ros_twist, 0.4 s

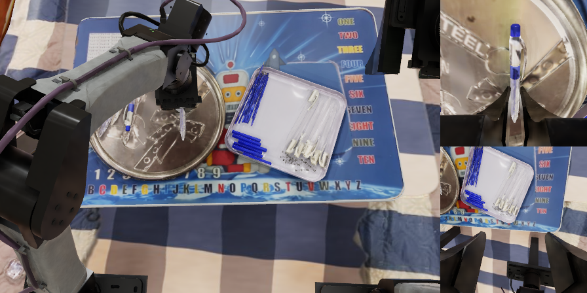R 319 -211 263, 44 18 -88, 4 -98 -18, 74. L 359 105 19, 27 2 -96, 9 -100 0, 10. Camera 53 8 733, 30 3 -95, 4 -100 -2

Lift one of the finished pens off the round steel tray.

right_twist: {linear: {x: 0.046, y: 0.096, z: -0.055}, angular: {x: 0.33, y: 0.05, z: 0.10}}
right_gripper: {position: 0.074}
left_twist: {linear: {x: 0.000, y: 0.000, z: 0.056}, angular: {x: -0.04, y: -0.01, z: 0.00}}
left_gripper: {position: 0.000}
